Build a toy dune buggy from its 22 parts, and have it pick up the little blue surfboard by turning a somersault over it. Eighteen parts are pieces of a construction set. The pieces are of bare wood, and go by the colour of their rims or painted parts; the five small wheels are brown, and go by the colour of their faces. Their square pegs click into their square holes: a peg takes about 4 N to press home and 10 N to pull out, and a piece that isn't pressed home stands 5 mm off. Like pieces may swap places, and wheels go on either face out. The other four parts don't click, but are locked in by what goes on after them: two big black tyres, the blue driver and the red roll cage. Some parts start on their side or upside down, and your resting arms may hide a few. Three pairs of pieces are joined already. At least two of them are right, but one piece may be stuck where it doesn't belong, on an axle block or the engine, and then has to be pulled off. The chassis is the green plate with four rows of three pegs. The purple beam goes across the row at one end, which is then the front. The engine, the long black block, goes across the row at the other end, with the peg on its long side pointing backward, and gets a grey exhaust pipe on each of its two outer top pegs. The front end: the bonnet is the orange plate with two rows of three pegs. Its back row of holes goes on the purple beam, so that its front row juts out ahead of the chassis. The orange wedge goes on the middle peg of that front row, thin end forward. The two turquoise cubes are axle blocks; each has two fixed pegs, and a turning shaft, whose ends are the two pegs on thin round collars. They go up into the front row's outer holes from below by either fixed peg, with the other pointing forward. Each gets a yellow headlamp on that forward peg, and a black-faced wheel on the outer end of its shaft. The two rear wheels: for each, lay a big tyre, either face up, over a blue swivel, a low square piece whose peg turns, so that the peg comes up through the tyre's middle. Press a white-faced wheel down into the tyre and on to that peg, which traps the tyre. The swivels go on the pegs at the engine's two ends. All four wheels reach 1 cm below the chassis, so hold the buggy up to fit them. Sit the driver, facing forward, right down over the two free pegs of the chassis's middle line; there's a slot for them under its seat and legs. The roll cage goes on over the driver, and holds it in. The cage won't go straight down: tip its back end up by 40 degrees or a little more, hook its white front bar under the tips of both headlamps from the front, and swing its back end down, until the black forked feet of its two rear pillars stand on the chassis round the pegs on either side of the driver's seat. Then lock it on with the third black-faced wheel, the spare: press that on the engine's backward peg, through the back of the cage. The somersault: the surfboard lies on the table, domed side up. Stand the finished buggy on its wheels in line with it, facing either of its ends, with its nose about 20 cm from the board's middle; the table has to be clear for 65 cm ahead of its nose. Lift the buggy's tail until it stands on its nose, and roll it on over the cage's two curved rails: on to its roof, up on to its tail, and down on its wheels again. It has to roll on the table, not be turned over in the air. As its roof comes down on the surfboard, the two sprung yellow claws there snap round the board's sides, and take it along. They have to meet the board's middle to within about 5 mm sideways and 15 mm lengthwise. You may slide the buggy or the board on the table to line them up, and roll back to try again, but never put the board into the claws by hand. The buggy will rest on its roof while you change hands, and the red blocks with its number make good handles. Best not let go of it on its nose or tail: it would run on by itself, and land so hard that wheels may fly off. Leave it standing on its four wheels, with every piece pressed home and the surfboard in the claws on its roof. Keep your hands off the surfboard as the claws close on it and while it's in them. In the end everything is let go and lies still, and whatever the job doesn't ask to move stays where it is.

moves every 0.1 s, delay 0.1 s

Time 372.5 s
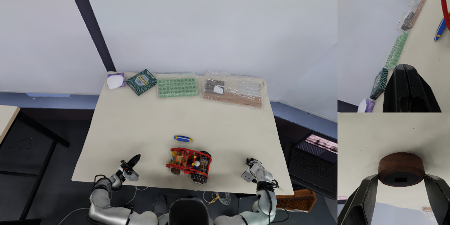C562 R621749304531587539422499562051e595691247 L467714305565502576540584463000e440681247

R500501499500500500488
R500501499500500500488
R500485499498502502490 L512507502494507502500
R500468499498503505490 L523514504487513505500
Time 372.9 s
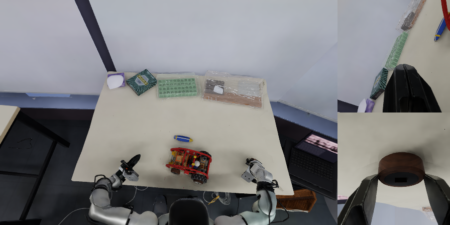C562 R621748303531587538422501563051e595689248 L468715305567503574539584461000e440681249

R489466497495509516490 L536521505480520507500
R480474494492514526490 L540526506476522508500
R465489490489517533490 L544528506474524508500
R459497485488518534490 L543528506473524509500
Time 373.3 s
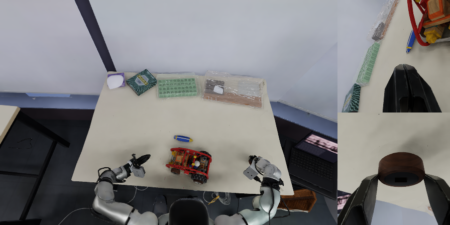C562 R616738303515595528433489573051e594686251 L483723306583528549516572433000e445682257

R455500485489518534490 L542527507474524509500
R453496490492518535490 L541525508474524509500
R451494493492519535490 L534519509479520508500e529524527
R451492494492519535490 L527513510484515506500e528525520
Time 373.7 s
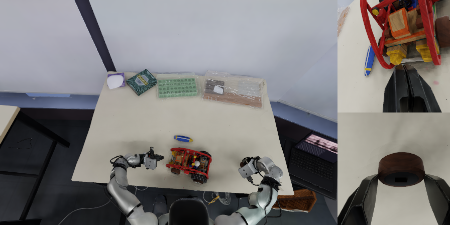C562 R604740296487598514456481588051e593689253 L498733306588546513487550414000e453687268

R449491496493518535490 L520507509490509504500
R449490496493518535490 L519504508495506502500
R450489496492518535490 L508502506
R452488496492519534490 L504500504
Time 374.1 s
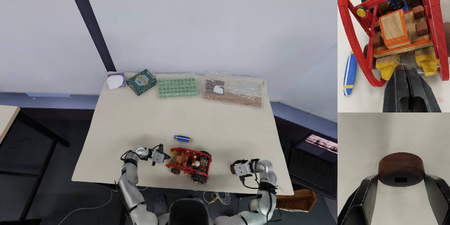C562 R589740293454588511486481597051e595693247 L505737307586552496473537411000e461693272

R454492496492519534490e506503484 L500497503
R455496496492519534490e504506484 L501498502
R462501497493516530490 L501498502
R468504498493514526490 L501498502
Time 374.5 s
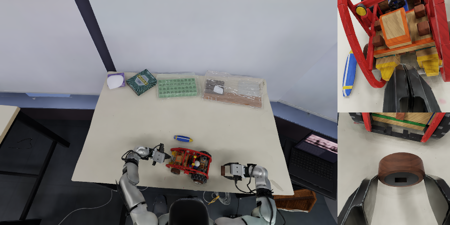C562 R573741290425564518517493598051e596697241 L506737308585552496473536411000e462694273

R476501502496510518490 L500498502
R480499503498507513490 L501498502
R484497504500503508490 L501498501
R485496504500501505490
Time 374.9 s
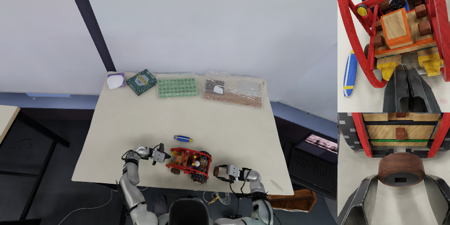C562 R566742290418552523527500596051e595700239 L506737308585552496473537411000e462694273

R490496504
R494495503
R497496503
R497496502
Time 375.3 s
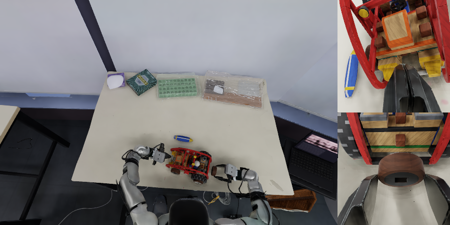C562 R564743290417551523527501596051e595701239 L506736308585552496473537411000e462694273

R497496502
R497496502
R497496502
R498497501
R499498501
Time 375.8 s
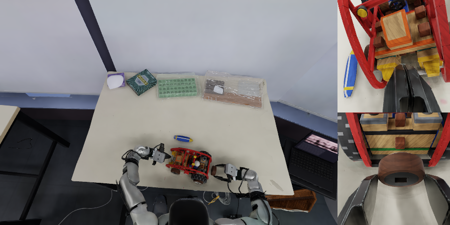C562 R564742291417550523527501596051e595701239 L506737308585552495473537411000e462694273

hold
hold
hold
L505503500500499501500
L508505499
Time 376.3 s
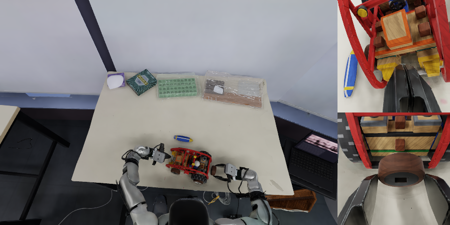C562 R563742291416550523527501596051e595701239 L506737308585552496473537411000e462693273

L510507497499498502500
L506506497
L506504496
L506503498
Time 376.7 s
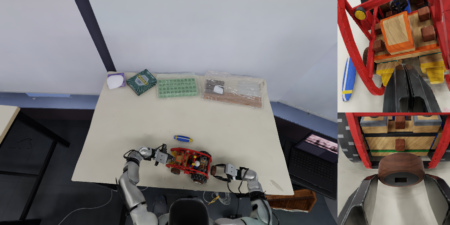C562 R563742291416550523527501596051e595701239 L509738307584553497474536411000e462691273

L508501498
L506501498
L506501497
L505501498
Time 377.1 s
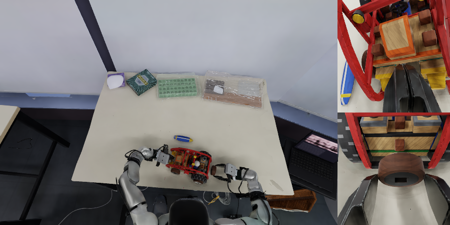C562 R563741291416550523527501596051e595701239 L511738307584554498474536410000e463690274

L505501498
L504501499
L503501499
L502501499
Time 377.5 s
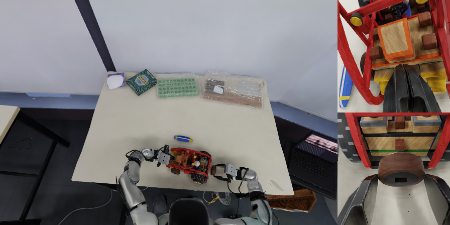C562 R563742291416550523527501596051e595701239 L511738307584554498474536410000e463690274

L502500499
L502500499
L502500500
hold
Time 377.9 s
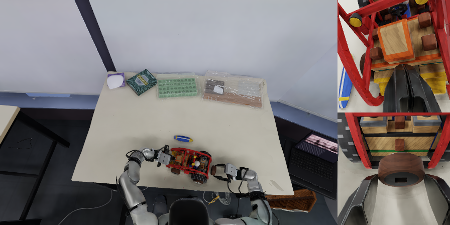C562 R563742291416550523527501596051e595701239 L512738306584554497474536410000e463690274

hold
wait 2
R495501501501501500490
R491501502
R489502501502501500490
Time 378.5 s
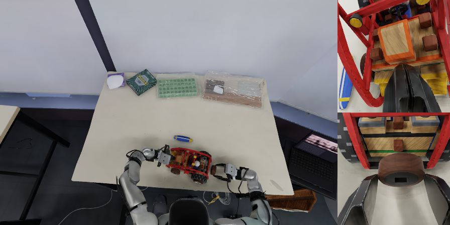C562 R562741292417549525529500596051e595701239 L512738307584554498474536410000e463690274

R490503500
R490504499
R490504498
R490504499
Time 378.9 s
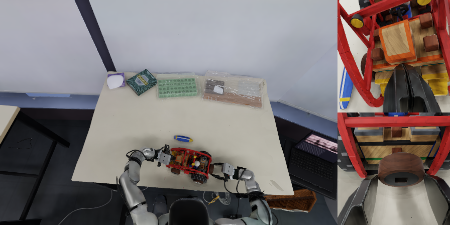C562 R560741293417549527530499595051e595701238 L512738307584554498474536410000e463690274

R491503499
R494503499
R496503497
R497502497
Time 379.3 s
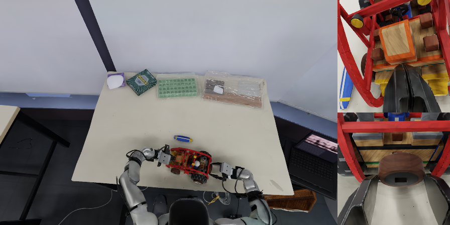C562 R558742293417549527530499595051e595701239 L512738307584554498474536410000e463690274

R497502498
R498503497
R499503498
hold
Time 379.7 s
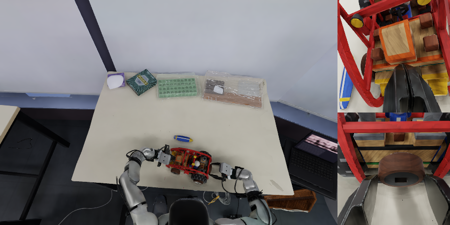C562 R558742293417549526529499596051e595701239 L512738307584554498474536410000e463690274

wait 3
R499499500
R498499500
R497499500
R498499500
